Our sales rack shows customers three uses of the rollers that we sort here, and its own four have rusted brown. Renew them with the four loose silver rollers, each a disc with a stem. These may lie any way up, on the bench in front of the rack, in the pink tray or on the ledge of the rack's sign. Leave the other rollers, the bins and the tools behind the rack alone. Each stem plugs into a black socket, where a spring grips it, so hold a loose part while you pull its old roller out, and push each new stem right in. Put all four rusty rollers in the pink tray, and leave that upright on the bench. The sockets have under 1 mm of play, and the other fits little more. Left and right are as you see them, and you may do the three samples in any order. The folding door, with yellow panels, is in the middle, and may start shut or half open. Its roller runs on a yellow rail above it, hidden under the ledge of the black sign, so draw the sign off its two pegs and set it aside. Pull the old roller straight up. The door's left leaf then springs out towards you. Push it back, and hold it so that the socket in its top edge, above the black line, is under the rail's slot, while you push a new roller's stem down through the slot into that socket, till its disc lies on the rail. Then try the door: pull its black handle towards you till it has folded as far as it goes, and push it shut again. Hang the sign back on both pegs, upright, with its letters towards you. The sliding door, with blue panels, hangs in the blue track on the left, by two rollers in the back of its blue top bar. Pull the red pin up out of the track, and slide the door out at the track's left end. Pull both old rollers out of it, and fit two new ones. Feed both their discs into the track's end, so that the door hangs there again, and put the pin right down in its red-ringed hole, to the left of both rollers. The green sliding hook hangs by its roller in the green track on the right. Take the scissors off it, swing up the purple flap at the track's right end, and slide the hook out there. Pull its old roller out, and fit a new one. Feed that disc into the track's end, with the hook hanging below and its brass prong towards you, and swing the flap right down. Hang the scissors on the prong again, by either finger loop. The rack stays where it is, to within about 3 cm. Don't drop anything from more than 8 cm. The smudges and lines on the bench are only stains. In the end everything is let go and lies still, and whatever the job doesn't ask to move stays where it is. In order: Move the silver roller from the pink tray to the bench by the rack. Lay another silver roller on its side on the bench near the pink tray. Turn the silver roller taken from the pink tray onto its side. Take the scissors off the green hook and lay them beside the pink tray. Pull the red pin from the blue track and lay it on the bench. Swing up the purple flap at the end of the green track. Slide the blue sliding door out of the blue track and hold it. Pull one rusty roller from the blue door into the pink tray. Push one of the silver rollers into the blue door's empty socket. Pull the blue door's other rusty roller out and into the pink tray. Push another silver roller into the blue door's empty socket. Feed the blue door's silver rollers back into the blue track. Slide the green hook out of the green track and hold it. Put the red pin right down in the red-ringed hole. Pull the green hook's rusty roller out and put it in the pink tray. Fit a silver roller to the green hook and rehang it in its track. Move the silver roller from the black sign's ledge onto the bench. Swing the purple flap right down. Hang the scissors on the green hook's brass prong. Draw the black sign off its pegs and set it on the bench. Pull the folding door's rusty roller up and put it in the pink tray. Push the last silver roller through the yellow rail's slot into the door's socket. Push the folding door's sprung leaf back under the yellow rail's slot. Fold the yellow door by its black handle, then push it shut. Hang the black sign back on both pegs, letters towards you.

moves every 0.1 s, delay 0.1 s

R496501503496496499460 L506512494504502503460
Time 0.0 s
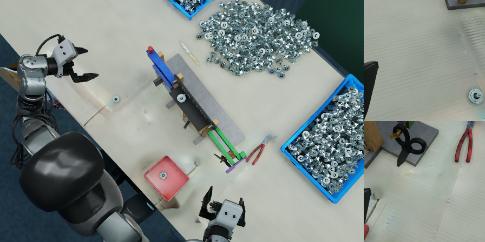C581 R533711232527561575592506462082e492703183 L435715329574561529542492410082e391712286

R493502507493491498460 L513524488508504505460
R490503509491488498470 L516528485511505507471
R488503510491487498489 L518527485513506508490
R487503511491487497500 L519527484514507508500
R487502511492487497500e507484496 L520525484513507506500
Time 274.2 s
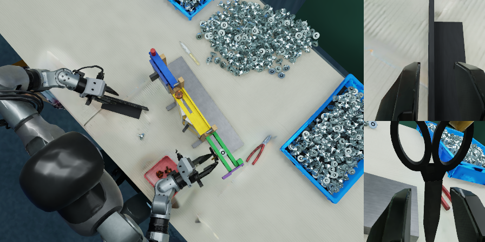C581 R529732257586502551548466419026e481716189 L449738306576561477471501404023e392673301

hold
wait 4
R488500491
R475500483
R480498487
R479486496504492500507
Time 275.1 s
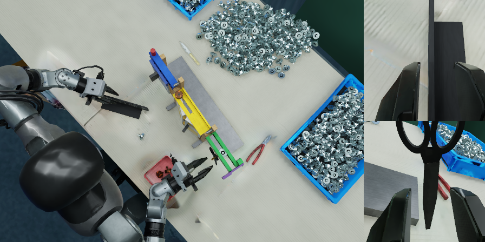C581 R522733253586503551549466420026e479713185 L449738306576561477471501404023e392673301

R476478500507485500507
R471470508510481503500
R472465518512481506500
R476462529512483511500
R480463536511485515500e506507510
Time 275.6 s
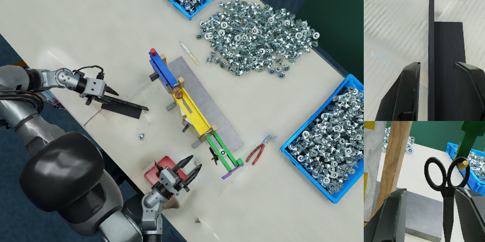C581 R513721257572497570567476430032e480709181 L449738306576561477471501404023e392673301

R484465545508488517500e509520528
R487467549506490517500
R488477545500491515500
R489488538495493513500
R491494534492495512500
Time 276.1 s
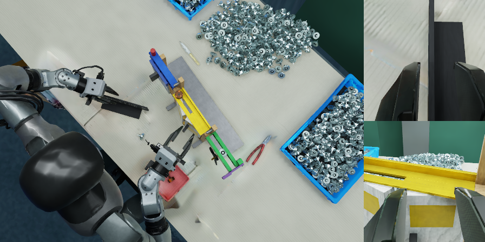C581 R506703279558502581581503442032e486717199 L449738306576561477471501404023e392673301

R494499523493496509500
R494503520490497507500
R494504520488498506500
R491501523489497506500
R493505518489498505500e504492533
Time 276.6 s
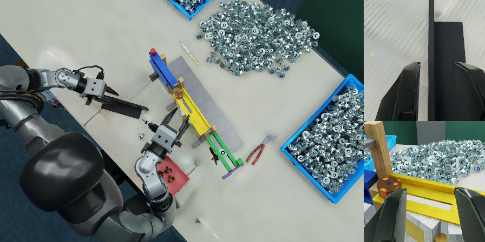C581 R503700290553516583583506445032e489718219 L449738306576561477471501404023e392673301

R496506512491498504500e505492521
R494506510491498503500
R494505509492499503500
R493504509492498502500
R495504507492498502500
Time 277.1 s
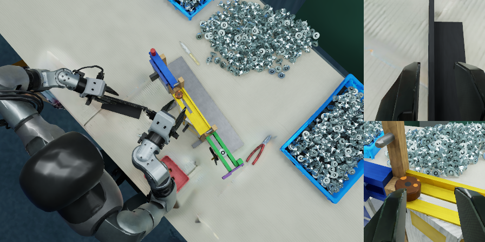C581 R501701294552527581584504446032e489716229 L449738306576561477471501404023e392673301

R494503507493498502500
R494503507493498502500
R494503507493498501500
R495502505495498501500
R496501504
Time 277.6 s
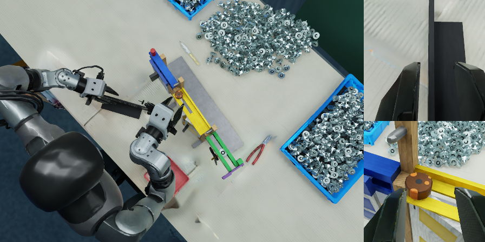C581 R499703297550536579584500446032e488713234 L449738306576561477471501404023e392673301

R497500503
R497499503
R497499502
R497498502
R497498502
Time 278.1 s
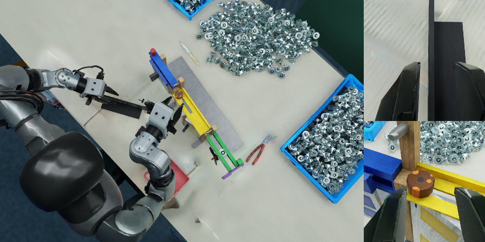C581 R499703297550537578584500446032e488713235 L449738306576561477471501404023e392673301

R497498503
R497499503
R497499503
R497499502
R497499502
R497499502
R497499502
R497499502
R497499503
R497499503
R497499502
R497499502
R497499502
R497499502
R497499502
R498499502
R499499502
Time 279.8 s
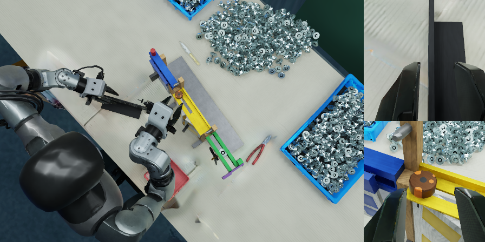C581 R499703297549537579585500447032e488713235 L449738306576561477471501404023e392673301

hold
hold
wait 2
R502504505
R503508509
R504509510
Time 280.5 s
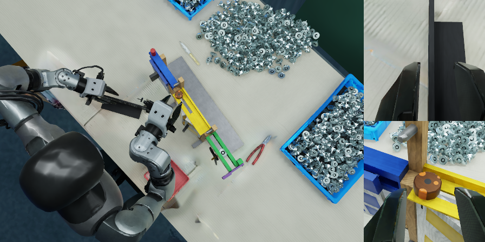C581 R499703299548537579585501448032e488713235 L449738306576561477471501404023e392673301

R504509508
R503507505
R503506504
R504506504
R504506505
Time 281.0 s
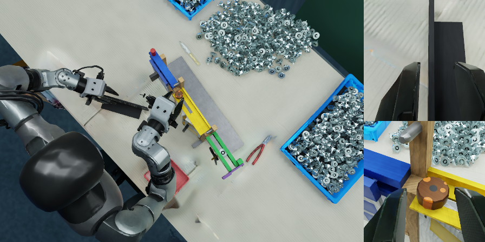C581 R500706301548537579585500448032e489713235 L449738306576561477471501404023e392673301

R505505505
R504505505
R503502503
R502500501
R501501500500500499468
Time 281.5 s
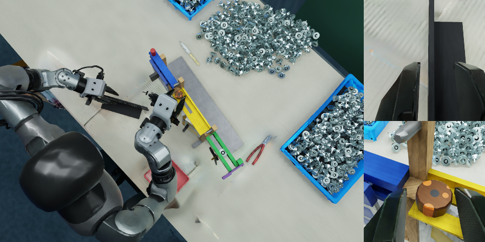C581 R501707303548538579585501448032e490712234 L449738306576561477471501404023e392673301

R501500500500500499468
R500500500500500500477
R500500500500500500477
R501501500500500500477
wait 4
R500493500
R500485500
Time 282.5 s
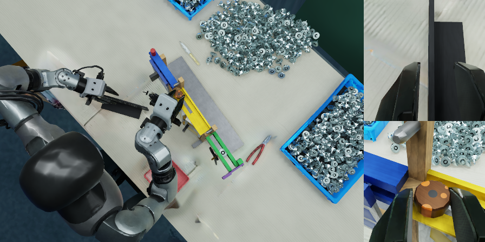C581 R501707303548538579585500448024e490712235 L449738306576561477471501404023e392673301

R501479499
R501476499
R497485493504493500490
R494490488507485500490
R491494481509480499490
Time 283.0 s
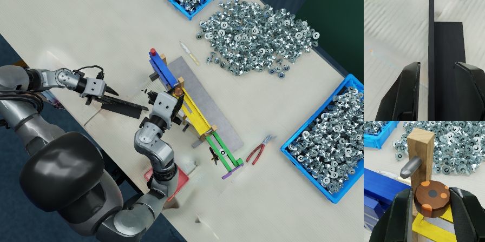C581 R501701302545536582587502451024e491710236 L449738306576561477471501404023e392673301

R488495479509478500490
R488502473506477500490
R490505469504477500490
R495510467501481500490
R497513468498484500490
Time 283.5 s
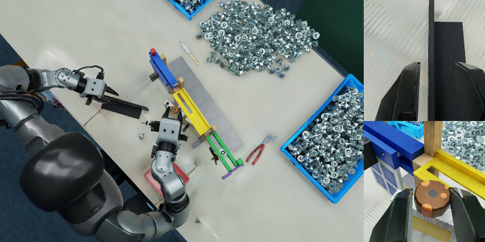C581 R497704290514532594599505483024e498712216 L449738306576561477471501404023e392673301

R499514470497487500490
R501516470495490500490
R503519471494491499490e497484457
R504520471492492499490e496481461
R504513481495495499490
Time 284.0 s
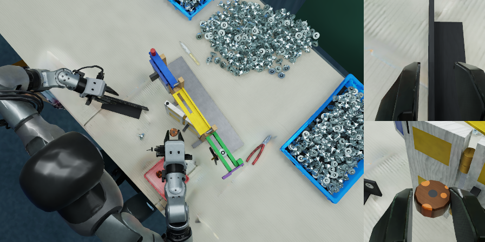C581 R496716274494544590600506504024e497707193 L449738306576561477471501404023e392673301

R503514481495496499490
R504520476493496499490
R505526470489496498490
R506515481493497498490
R504516480493497497490
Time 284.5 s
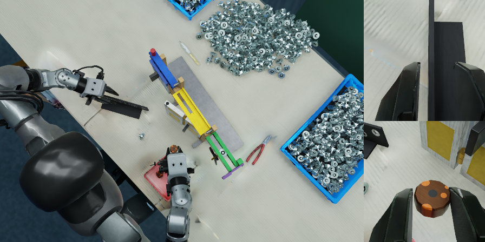C581 R496725264487554583599508510024e494702183 L449738306576561477471501404023e392673301

R502521475492497497490
R501526469490496496490
R501517480493497497490e497484488
R497516479494495495490e495482487
R492516477495494494490
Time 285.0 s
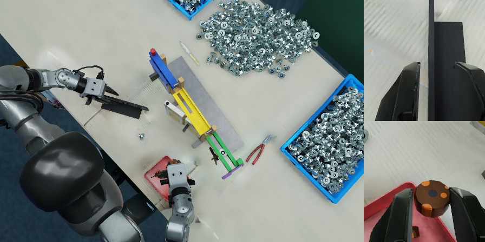C581 R495733254484564575599506516024e491696177 L449738306576561477471501404023e392673301

R491516475496494493490
R493511481497494494490
R495506488498496495490
R498508494499498497490
R499511497
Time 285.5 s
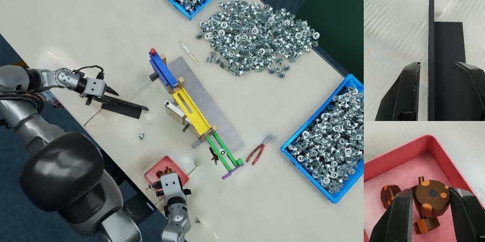C581 R492740245483570569597500523024e488691172 L449738306576561477471501404023e392673301

R500513498
R500509498
R500507498
R500507498
R500508499
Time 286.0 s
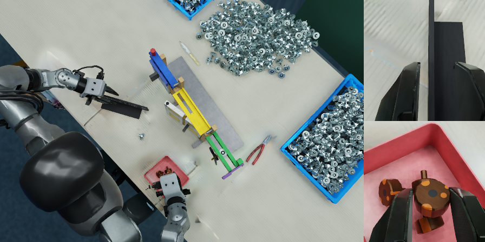C581 R492743245483570569597500523024e487693173 L449738306576561477471501404023e392673301

R500508499
R500508498
R500506498
R500503498
hold
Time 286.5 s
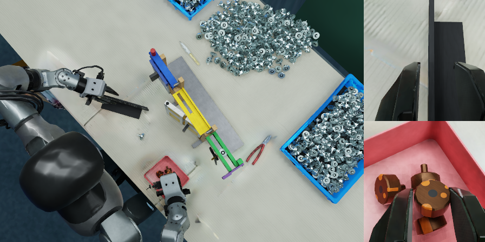C581 R492746245483570569597500523024e487694173 L449738306576561477471501404023e392673301

R500500499500500500514
R500500499500500500509
R500500499500501500507
R500501498
R500501498
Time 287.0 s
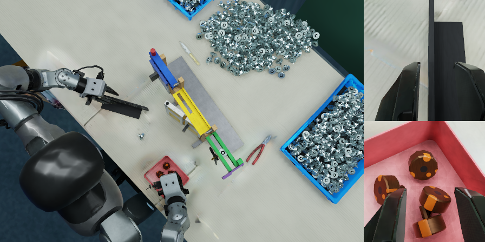C581 R492746245483570570597500523032e487694173 L449738306576561477471501404023e392673301

R500501498
R500501498e502495499
R500501498
R499500498
hold
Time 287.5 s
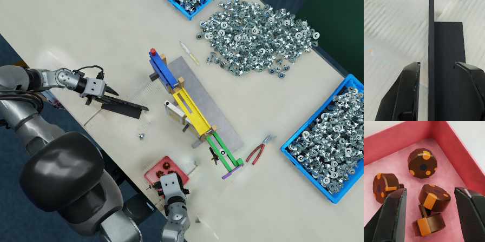C581 R492747245484570569597500523032e487694173 L449738306576561477471501404023e392673301

hold
R499500498
R499500498
hold
hold
hold
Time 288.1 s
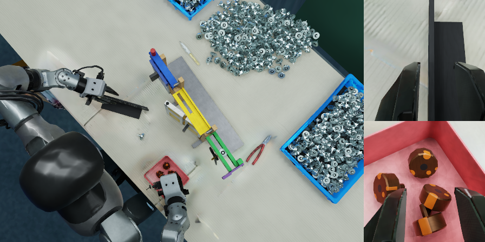C581 R492747245484570569597500523032e488693173 L449738306576561477471501404023e392673301

R500485500
R500471500
R500474501500492499506
R499483504501485499506
R496493508501480499500
R494497510500480499500
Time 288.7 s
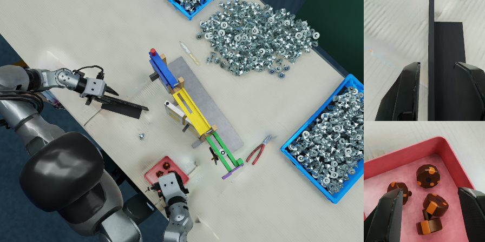C581 R491738246476570567594499534037e491689174 L449738306576561477471501404023e392673301

R489503513498480499500
R486507514497480499500
R483511517495480499500
R481513518494480499500
R480515521494480499500
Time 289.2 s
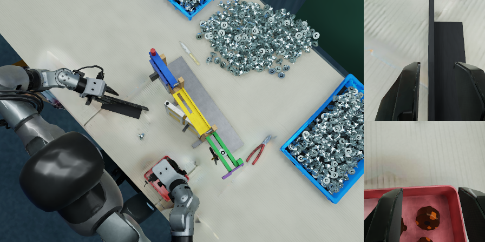C581 R485737255457570557577496563037e500694185 L449738306576561477471501404023e392673301

R479517522493480498500
R481516523494482497500
R484515519494485496500
R489513516495488497500
R495509510496493497500
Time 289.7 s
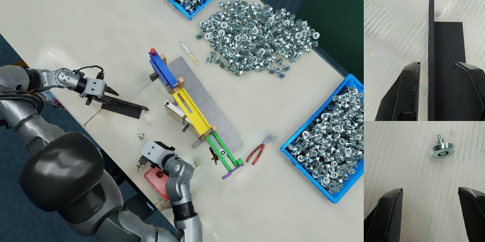C581 R475741267444573539556499583037e506702203 L449738306576561477471501404023e392673301

R497507509497494497500
R497504510499494497500
R497503512499494497500
R498503510500495498500
R498502509500496498500
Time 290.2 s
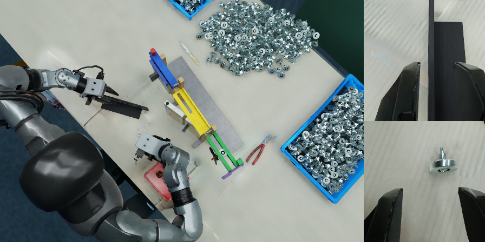C581 R472744271442575530546501589037e506704212 L449738306576561477471501404023e392673301

R499501509500496498500
R499500509500496498500
R499500509500496498500
R499500509500497498500
R501500507501498498500
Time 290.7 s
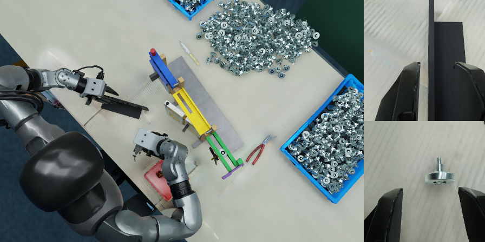C581 R470745273440576526541502591037e506704216 L449738306576561477471501404023e392673301

R502499505
R503498504
R503498504
R503498504
R503498504
R503498504
R503498504
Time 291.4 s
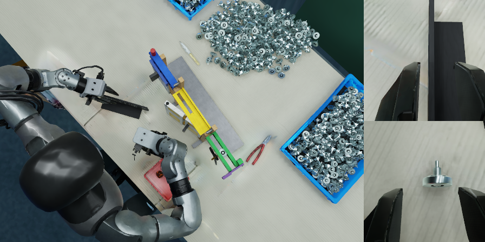C581 R470745274441576526541501591037e506704217 L449738306576561477471501404023e392673301

R502498503
R501498503
R501498503
R501498503
R501498503
R501498503
R501499502
hold
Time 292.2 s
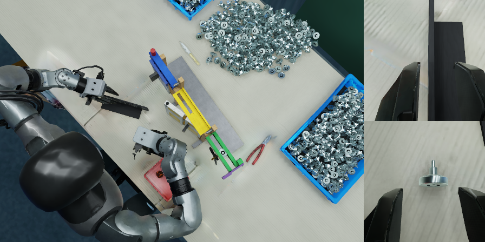C581 R471745274441577526541500591037e506704218 L449738306576561477471501404023e392673301

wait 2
R499505502
R497510503501501501500
R496512503
R497512502
R498510502
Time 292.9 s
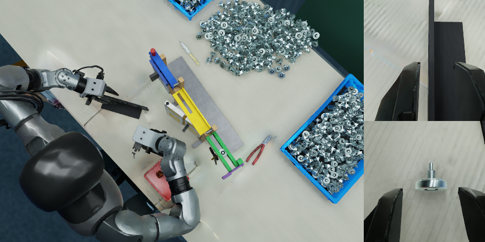C581 R469748276441576527541500591037e504706218 L449738306576561477471501404023e392673301

R498508501
R497507500
R497507500
R496508500
R497507500
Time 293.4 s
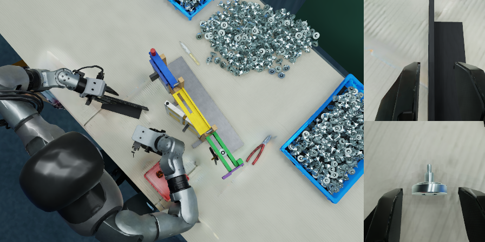C581 R469750276441576527541500591037e503707219 L449738306576561477471501404023e392673301

R498505499
R499503499
R499502499500500501462
R499502499500500502462
R498502498500500501477
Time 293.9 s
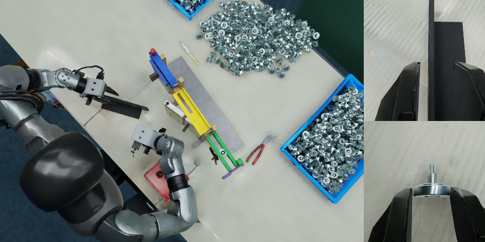C581 R468752277441576527541499591024e503707219 L449738306576561477471501404023e392673301

R499501498499501501477
R499501498499501501477
R499501498
R499502498
R499502499
R499502499
R499502498
R499502498
R499501498
R499501498
R499502498
R499502498
R499502498
R499501498
R499501498
R499501498
R499502498
R499502498
R499501498
R499501498
R499502498
R499502498
R500501499
R499501498
R499501498
R499501499
R500502499
R502491497 L500500500500500500477
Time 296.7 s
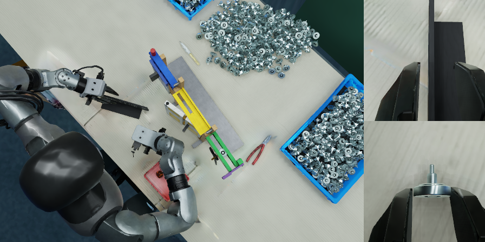C581 R468752277441576527541499591024e503707219 L449738306576561477471501404023e392673301

R504480496 L500500500500500500477
R508472499506499496490 L500500500500500500491
R510471503513498491490
R513471504518499488490 L503500498501500492500
R516469506520501487490 L507499496502499485500
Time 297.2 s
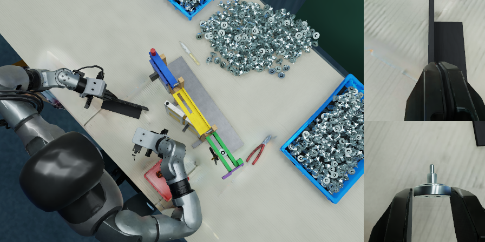C581 R472744275446577532540490591024e506704216 L449738306577560477471501404000e392674301

R516466507520503488490 L511498493502498480500
R516464509519505489490 L515495492502497478500
R517462510518509490490 L521492489499494479500
R518460510518511491490 L526490487497492481500
R513473507512508494490 L519492490497495488500
